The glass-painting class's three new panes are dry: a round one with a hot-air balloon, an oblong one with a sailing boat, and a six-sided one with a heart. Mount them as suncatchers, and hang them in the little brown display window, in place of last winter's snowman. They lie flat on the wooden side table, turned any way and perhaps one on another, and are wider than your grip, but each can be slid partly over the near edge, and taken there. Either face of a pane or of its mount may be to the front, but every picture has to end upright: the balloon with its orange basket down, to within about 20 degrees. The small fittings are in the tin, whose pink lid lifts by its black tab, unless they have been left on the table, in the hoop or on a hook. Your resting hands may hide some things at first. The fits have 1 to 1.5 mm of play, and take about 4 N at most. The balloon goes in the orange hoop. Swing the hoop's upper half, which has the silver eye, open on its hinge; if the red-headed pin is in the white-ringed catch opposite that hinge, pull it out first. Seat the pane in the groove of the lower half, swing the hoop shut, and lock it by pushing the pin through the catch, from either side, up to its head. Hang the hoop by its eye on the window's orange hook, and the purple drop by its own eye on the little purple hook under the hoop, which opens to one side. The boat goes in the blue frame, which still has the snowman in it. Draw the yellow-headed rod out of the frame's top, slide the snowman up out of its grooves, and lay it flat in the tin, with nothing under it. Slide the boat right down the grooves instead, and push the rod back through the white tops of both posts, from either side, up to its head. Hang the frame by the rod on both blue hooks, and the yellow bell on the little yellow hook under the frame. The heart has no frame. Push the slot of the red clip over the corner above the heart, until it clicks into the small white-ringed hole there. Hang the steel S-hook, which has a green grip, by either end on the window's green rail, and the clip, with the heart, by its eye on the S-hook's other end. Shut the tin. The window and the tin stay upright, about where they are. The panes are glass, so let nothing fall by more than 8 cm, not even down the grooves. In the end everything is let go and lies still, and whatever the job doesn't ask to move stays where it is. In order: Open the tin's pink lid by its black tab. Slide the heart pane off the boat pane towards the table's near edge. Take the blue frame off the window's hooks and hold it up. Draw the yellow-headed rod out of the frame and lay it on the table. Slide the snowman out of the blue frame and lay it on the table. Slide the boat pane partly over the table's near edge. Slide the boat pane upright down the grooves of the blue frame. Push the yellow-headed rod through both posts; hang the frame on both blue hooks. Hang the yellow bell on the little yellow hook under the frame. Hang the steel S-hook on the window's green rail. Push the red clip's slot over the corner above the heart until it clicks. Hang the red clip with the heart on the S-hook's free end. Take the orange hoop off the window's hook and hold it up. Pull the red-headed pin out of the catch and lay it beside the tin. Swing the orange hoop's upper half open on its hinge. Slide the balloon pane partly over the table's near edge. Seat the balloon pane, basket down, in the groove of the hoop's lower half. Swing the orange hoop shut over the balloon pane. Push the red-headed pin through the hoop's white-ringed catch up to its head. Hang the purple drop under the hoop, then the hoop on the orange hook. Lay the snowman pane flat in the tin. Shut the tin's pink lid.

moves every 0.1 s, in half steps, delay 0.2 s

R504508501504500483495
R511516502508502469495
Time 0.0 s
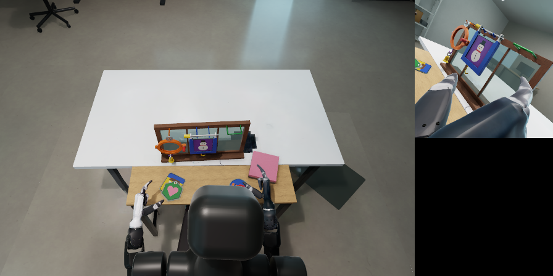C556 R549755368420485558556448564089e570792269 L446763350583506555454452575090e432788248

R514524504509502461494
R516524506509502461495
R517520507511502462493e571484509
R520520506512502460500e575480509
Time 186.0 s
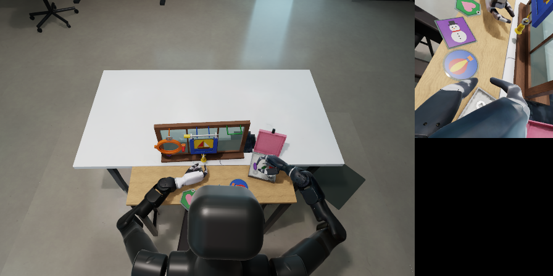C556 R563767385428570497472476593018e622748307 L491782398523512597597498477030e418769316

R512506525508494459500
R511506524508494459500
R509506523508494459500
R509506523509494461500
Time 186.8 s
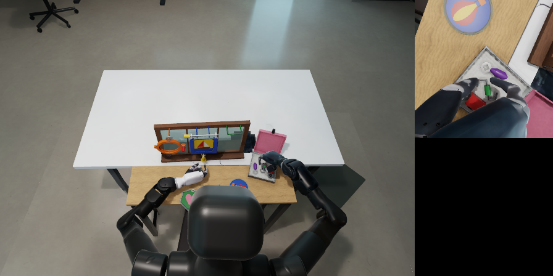C556 R570777391480598498456493590018e620738318 L491782398523512597597498477030e418769316

R494516520505494463500
R493518517504494462500
R495512523505492463500
R495508523506492466500
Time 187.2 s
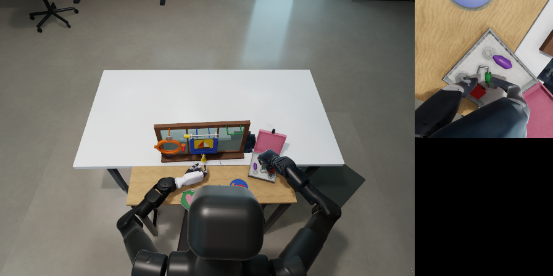C556 R573782394509600500452504588018e615736323 L491782398523512597597498477030e418769316

R494506520504494472500
R493504517505496477500e471510519
R494500513503498488500e479514510
R492510504499498490500
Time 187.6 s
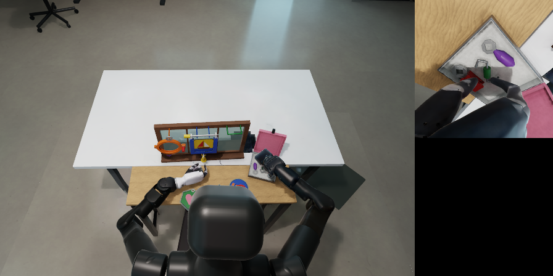C556 R574784398531595505451512586018e610736328 L491782398523512597597498477030e418769316

R499518502498498484500
R501514506501498481500
R499510509502498482500
R496504509503498488500
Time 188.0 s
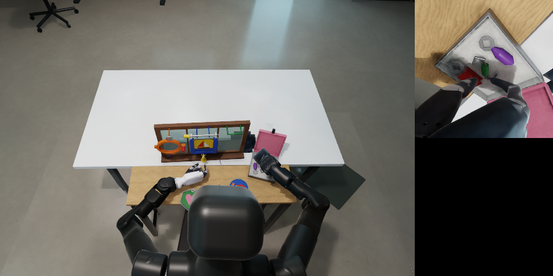C556 R574787398540592505451517585018e607737330 L491782398523512597597498477030e418769316

R494498508
R497496505
R501496503
hold
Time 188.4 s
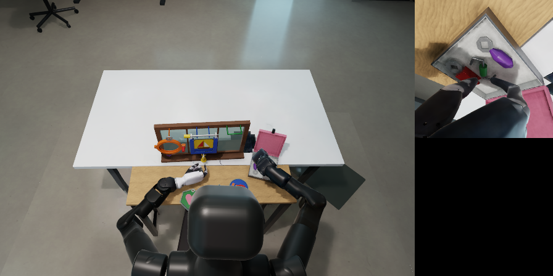C556 R573788399544589506451518585018e605737331 L491782398523512597597498477030e418769316

hold
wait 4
R506516502
R511528502
R512534501
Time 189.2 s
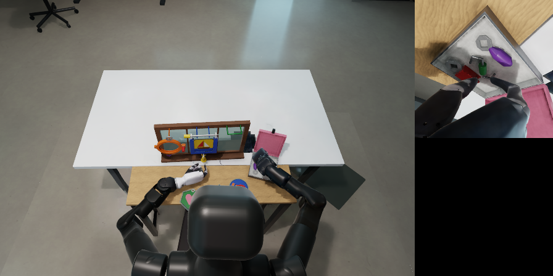C556 R574787400545589507451518585019e605738331 L491782398523512597597498477030e418769316

R509534497
R508530496
R505524496
R505522496
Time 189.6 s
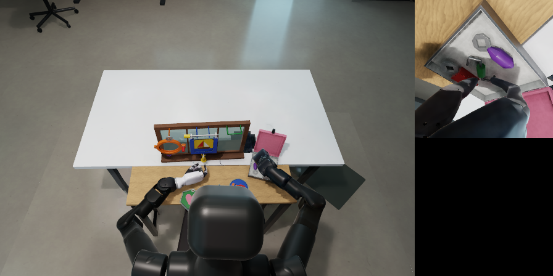C556 R576792401545589507452517586019e605739330 L491782398523512597597498477030e418769316

R505522496e497524491
R507522497e497524491
R503526492
R501520491
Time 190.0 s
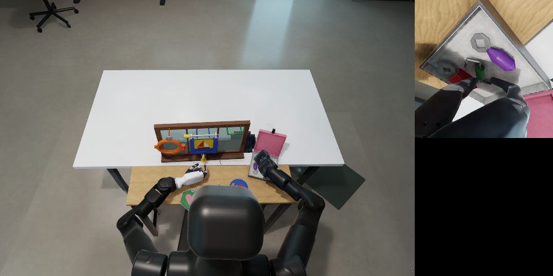C556 R578793402545589508452517586019e605741329 L491782398523512597597498477030e418769316

R499510494
R499510494
R499510494
R499510494
R499508494
R501508496
